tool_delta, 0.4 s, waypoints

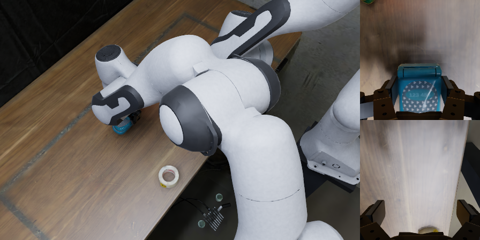R 91 874 574, -23 93 -30, 79 0 -62, 85. L -187 951 587, 1 100 1, 80 0 -60, 48. Camera 986, 0 86 52, 100 0 0

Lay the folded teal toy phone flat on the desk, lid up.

R500500500500500500501 L497496507500498497460
